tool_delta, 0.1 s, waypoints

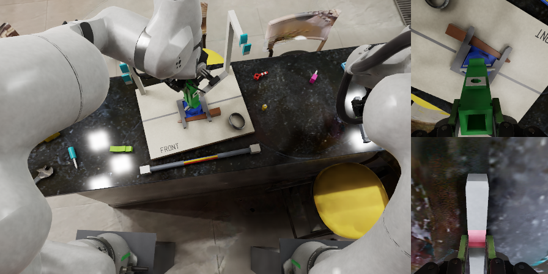R 514 898 369, 1 97 -26, 100 0 5, 19. L -57 735 412, 1 100 0, -70 0 -71, 33. Camera 917, -1 95 32, 100 1 0

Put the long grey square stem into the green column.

R500500500500500500481 L500500503500500498467
